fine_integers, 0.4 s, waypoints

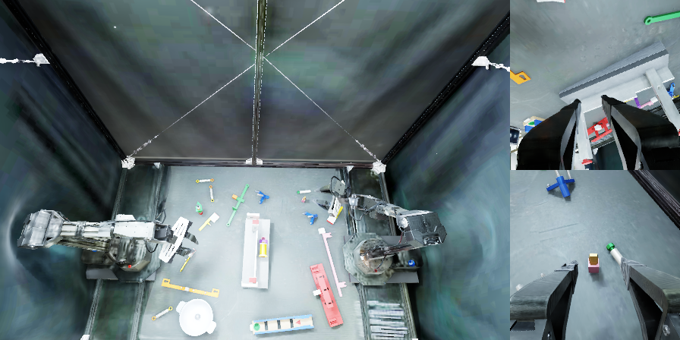R 244 -261 85, 32 81 -49, 93 -36 1, 38. L 7 214 168, 1 -45 -89, 88 -41 22, 18. Camera -219 19 1244, 45 -2 -89, 1 -100 2
24441,-26131,8532,-19049,-13065,-11237,3845,703,21407,16813,23254,14097,-3150,1820

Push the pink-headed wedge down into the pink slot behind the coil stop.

23522,-26602,5108,-19382,-12684,-10969,3854,702,21400,16836,23249,14070,-3154,1839
